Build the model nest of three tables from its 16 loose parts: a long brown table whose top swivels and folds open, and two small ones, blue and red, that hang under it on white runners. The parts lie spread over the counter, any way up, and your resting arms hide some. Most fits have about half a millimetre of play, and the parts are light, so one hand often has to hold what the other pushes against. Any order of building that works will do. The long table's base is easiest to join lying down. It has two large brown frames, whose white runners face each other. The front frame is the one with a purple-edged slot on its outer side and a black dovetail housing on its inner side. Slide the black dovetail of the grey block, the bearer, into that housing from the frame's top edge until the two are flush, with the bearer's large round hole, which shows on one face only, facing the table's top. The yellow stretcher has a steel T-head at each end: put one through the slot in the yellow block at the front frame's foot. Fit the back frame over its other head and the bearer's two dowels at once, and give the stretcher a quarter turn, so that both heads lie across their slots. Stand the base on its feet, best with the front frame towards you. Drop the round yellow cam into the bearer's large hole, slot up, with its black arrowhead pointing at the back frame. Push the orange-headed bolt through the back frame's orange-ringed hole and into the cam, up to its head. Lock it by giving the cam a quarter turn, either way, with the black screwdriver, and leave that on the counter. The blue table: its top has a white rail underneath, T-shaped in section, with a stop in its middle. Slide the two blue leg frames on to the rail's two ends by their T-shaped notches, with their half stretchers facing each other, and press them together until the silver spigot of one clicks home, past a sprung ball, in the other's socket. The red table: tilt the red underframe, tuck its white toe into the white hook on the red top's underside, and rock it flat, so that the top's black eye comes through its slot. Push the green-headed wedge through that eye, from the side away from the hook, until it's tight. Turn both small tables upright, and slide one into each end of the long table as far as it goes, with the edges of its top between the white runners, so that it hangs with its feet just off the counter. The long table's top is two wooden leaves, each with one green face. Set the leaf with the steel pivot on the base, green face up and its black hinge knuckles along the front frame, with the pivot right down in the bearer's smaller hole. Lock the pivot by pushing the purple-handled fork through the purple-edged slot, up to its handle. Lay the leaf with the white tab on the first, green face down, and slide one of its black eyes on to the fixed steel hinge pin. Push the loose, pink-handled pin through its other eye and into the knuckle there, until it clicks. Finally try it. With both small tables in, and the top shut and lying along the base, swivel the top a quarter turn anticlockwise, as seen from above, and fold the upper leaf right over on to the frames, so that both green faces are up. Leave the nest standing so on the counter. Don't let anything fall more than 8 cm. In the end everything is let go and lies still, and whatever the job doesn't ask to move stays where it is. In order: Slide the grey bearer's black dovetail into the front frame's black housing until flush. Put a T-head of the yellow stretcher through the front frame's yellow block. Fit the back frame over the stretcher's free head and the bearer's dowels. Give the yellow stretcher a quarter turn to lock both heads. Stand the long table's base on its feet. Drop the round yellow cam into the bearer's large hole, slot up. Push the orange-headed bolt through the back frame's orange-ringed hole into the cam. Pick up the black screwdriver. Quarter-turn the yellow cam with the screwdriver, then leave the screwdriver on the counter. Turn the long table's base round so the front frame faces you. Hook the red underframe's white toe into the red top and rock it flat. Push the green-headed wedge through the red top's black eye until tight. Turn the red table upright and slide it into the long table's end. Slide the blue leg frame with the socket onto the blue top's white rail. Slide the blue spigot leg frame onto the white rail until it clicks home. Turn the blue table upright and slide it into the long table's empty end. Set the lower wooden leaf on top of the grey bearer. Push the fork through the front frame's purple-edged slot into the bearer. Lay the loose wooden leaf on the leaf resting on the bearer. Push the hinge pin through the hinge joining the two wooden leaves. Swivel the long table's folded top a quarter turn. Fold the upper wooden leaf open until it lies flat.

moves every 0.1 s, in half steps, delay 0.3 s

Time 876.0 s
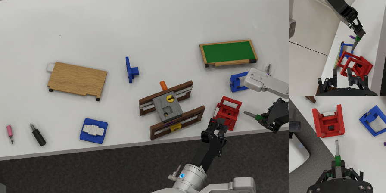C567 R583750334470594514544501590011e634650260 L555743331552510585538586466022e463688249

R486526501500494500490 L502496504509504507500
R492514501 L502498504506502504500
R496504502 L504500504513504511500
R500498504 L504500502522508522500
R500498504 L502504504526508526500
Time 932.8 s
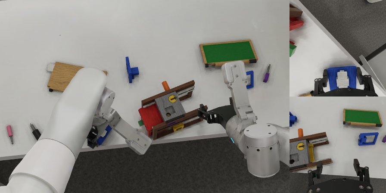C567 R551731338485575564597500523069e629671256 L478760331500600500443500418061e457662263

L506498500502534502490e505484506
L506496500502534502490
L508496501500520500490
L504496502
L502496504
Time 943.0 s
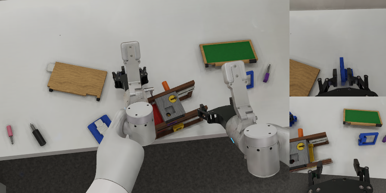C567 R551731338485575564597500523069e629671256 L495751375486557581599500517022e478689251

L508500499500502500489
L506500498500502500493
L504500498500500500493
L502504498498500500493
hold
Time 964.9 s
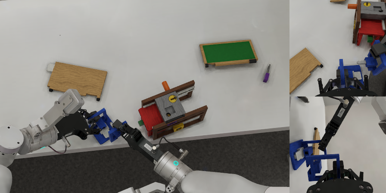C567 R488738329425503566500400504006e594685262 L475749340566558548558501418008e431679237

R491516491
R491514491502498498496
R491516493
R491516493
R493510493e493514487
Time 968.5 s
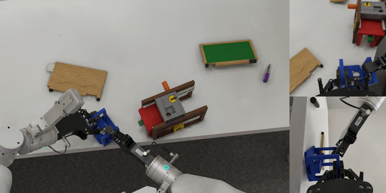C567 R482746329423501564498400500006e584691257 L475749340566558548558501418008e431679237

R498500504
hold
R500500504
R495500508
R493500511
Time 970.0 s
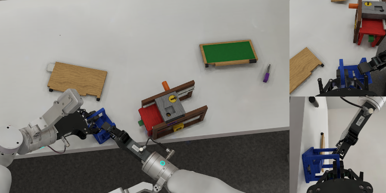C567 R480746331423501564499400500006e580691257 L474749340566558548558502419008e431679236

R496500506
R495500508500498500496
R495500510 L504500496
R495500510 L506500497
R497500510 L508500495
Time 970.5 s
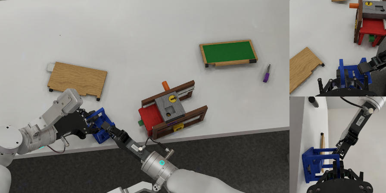C567 R480746332423501564499400500006e579691256 L474749340565558548559502419008e431679237

R497500512 L512502495
R499500512 L513502493
R500500500500500500496 L515502493
R500500500 L517502491
L517502491
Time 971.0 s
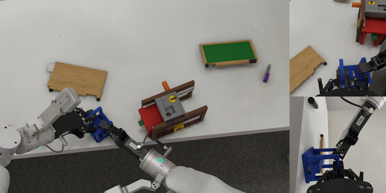C567 R478746332422501563499400500005e577691256 L472749341564558550560502420008e431679236

L517502493
L517502493
R502500498 L517502493
R507498493 L517502493
R509498489 L515502493
R507498487 L510500495
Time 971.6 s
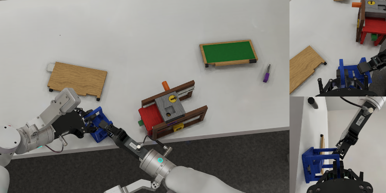C567 R478746332422501563499400500005e577691256 L473749341565558549559502420008e431679236

R505498486 L504500498
R503496484
R499498488
R497498492
R495498494
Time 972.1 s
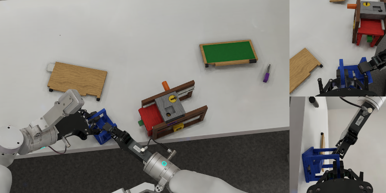C567 R481746330423501564499400501005e582691257 L475749339566558547557501418008e431679237

R495498494
R495498494
R495498494
R494498496
R494498496
R499496492
R501496488500500500496
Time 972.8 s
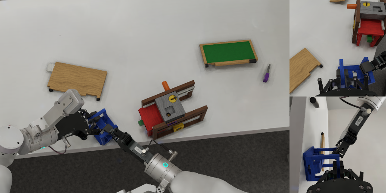C567 R482746330423501563499400500005e583691257 L475749339566558547557501418008e431679237

R503496486
R503496486502502500496
R503498492
R506502500
R508502505
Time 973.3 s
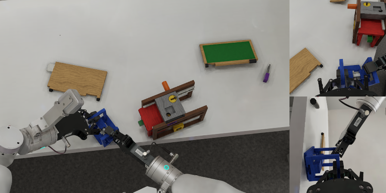C567 R482745328423501564499400500005e585691257 L475749340566558548558501418008e431679237

R506502504
R506502504
R506502504
R506502504
R504502504
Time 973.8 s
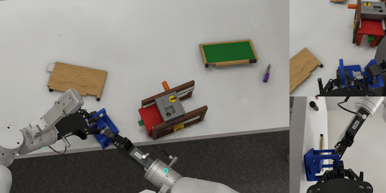C567 R482745326423501564499400500006e586691257 L475749340566558548558501418008e431679237

hold
hold
hold
hold
R500500502498500500496
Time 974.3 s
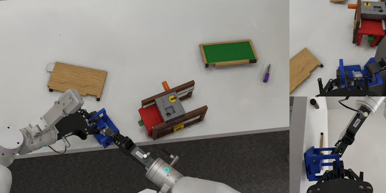C567 R482745327423501564498400499006e586691257 L475749340566558548558501418008e431679237

R502502504
R502502506
R501502508
R498500506
R496500506
R498500504
R498500504
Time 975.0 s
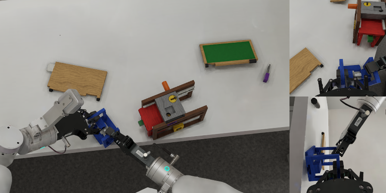C567 R483746328423502564498400500006e585691257 L475749340566558548558501418008e431679237

hold
hold
R496500500
R496500500
R498500502
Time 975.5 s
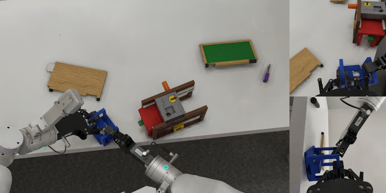C567 R482746329423502564498400500006e584691257 L475749340566558548558501418008e431679237

hold
R500500504
R502500504
R500500504
hold
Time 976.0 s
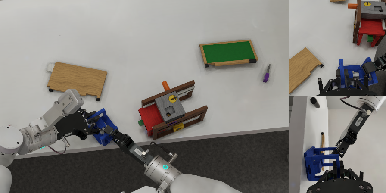C567 R482746329423501564498400500006e584691257 L475749340566558548558501418008e431679237

Re501508492
R498500502e501508492
R496500506
R491500511
R489500511
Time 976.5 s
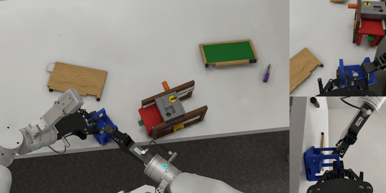C567 R482746329423502564498400500006e583692256 L475749340566558548558501418008e431679237

R491500511
R491498511
R491498513
R500500500 L506500497
R500500500 L510500495
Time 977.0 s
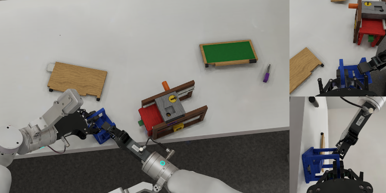C567 R480746331423501564499400500006e580692256 L474749340566558548558502419008e431679237

L510502495
L508502497
L508502497
L508502497
R498500504500498500496 L508500497
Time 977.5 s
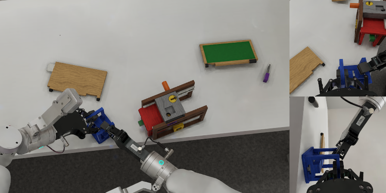C567 R479746332423501564499400500006e579692256 L474749340565558549559502419008e431679236

R496500506 L508500497
R495500508 L508500497
R495500508 L510500495
R495500508 L512500495
R497500510 L515500493
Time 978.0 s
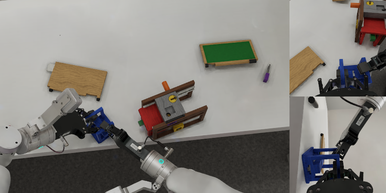C567 R479746332423501563499400500005e578692255 L473749341565558549559502419008e431679237

R497500510502500500496 L517502491
R497500512 L519502491
R499500510 L519502490498506498494
R500500506 L521502490498506498494
R502500506 L523502488498506496494
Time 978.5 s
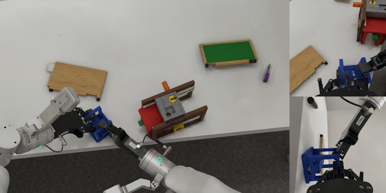C567 R478746333422500562500400500005e576692255 L472749341564559550560503420008e431679236

R502500506 L523502488498506496494
R502500506 L523502488498506496494
R502500506 L523502488498506498493
R502500506 L523502488498506498493
R502500506 L523502488498506496493
R499500508 L523502488498506496493
R497500510 L523502490498506496493
R497500510500500500496 L525502488498506498494
R497500510 L527502488496506498494
R497500510 L527502486498508496494
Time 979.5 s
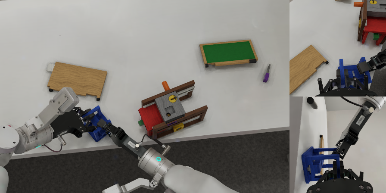C567 R477746333422500562500400500005e574692254 L471749341564558550560503420008e431679236

R495500508500500498496 L529502486498508496494
R495500508 L531502484496508496494
R495500510502498498496 L531502484496508496494
R497500508 L533502485498508496494
R500500506 L536504483498508496494
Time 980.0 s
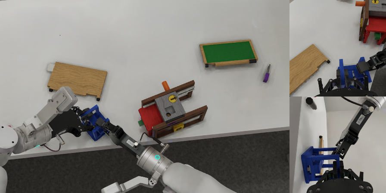C567 R476746334421499562501400500005e571692254 L470749342563559551561503421008e430679237

R500500506 L536504483498510496494
R500500506 L536504483496510496494
R500500504 L536504483496510496494
R500500504 L536504483496508496494
R500500506 L536504483498508496494
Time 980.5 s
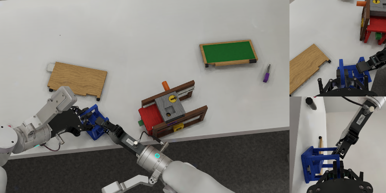C567 R476746335421499561501400499005e569692253 L470749342563559551561504421008e430679236

R500500506 L536504483498508496494
R500500504 L536504483498510496494
R500500504 L536504483496510496494
R500500504 L536504483496508496494
R500500506 L536504483496508496494
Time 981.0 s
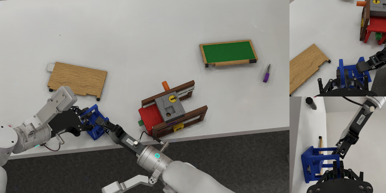C567 R476746335421499561501400499005e569692253 L470749342563559551561504421008e430679236

R500500506 L534504483498508496494
R498500504 L534504483498510496494
R498500504 L534504483498510496494
R500500504 L536504483496508496494
R500500506 L535504485496508496494
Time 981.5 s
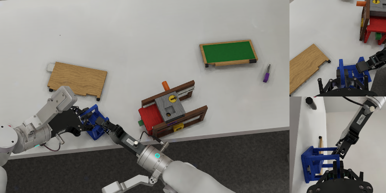C567 R476746335421499561501400499005e569692253 L470749342563559551561503421008e430679236

R500500506 L535504485498510496494
R498500506 L535504485498510496494
R495500508500502500496 L536504483496508496494
R493498507 L536504483496508496494
R493498509500504500496 L536504483498510496494
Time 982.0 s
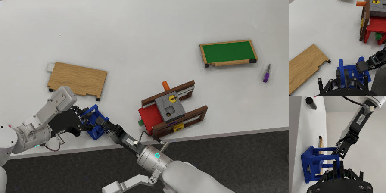C567 R476746335421499561501400499005e568692253 L470749342563558551561503421008e430679237

R493496507500504498496 L536504481498510496494
R495496508 L538504481496510496494
R496496506 L538504481496510496494
R496496506 L540504481496510496494
R496496506 L540504481496510496494
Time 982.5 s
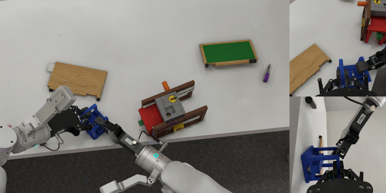C567 R475746335421499562500400499005e568692252 L469749342563558552562504421008e430679237

R498496506 L540504481496510496494
R498496506 L540504481498510496494
R498496506 L540504481498510496494
R496496506 L540504481496510496494
R493496507 L540504479496510496494
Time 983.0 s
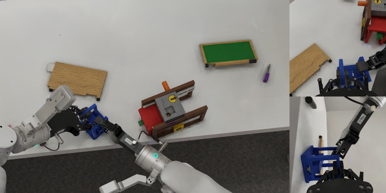C567 R475746335422499562500400499005e568692252 L469749343562559552562503422008e430679237

R493496509 L540504479498510496494
R493494507500502498496 L540504479498512496494
R495494508 L542506479496512496494
R495494508 L542506479496512496494
R497494508 L544504479496512496494
R497494508 L544504479496512496494
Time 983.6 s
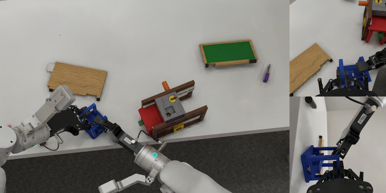C567 R475746336422500562499400500005e568692252 L469749343562559552562504422008e430679236

R497494508 L544506479497512494494
R498494506 L544506479497512494494
R498494506 L544504479496510496494
R497494508 L544504479496510496494
R498494506 L544504479498512496494
R496494506 L544504477498512496494
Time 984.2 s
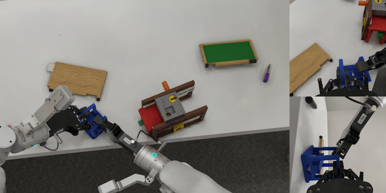C567 R475746336422501562499400500005e568692252 L469749343562559552562504422008e430679237

R496494506 L544506477497512494494
R496494506 L544506477497512494494
R498496506 L544506477496512496494
R498494506 L544506479496512496494
R498494506 L544506479496510496494
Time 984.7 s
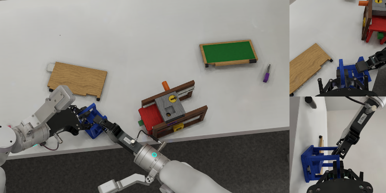C567 R475746336422500562499400500005e568692252 L469748343562559552562504422008e430678237

R495494508 L544504479496510496494
R493494509502502500496 L544504479496512496494
R493492509502502498496 L544506477497512494494
R493492507 L544506477497512494494
R495492508 L546506478496512496494
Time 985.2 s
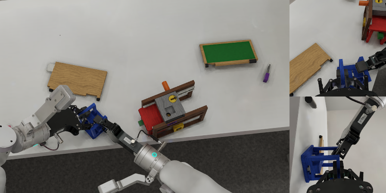C567 R475746336422500563499400500005e568692252 L469749343562559552562504422008e430678237

R495492508 L546506478496512496494
R495492508 L546506478496512496494
R495492508 L546506478496512496494
R495492508 L546506478496512496494
R495492508 L546506478497512494494
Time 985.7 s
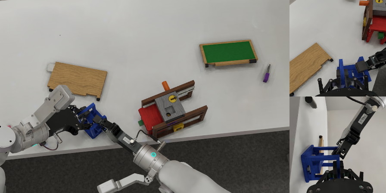C567 R474746336422501563499400499005e568692252 L468748343562559552562504422008e430678237

R495492508 L546506478497512494494
R498492506 L540504479498510496494
R500492502 L534504483498508498494
R502492500 L529504484498506498494
R502494500 L523504488498506498494
R500494498 L515504489498504498494
R500494498 L509504493498502500494
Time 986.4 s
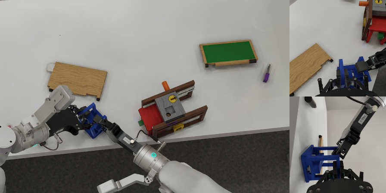C567 R475745336422501563499400499005e569692252 L469748343562559552562504422008e430678236

R502494498 L502502496500500500494
R500496498 L500502496
R498496498 L500504498
R498496500 L500504498
R498496500 L500504498
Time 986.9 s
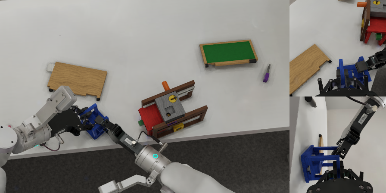C567 R476745335423501563498400499005e573693253 L470748342562559552562504422008e430678236

R498496500 L500504498
R498496500 L500504498
R498496500 L500504498
L500504498
L500504498
R498498504 L500504500
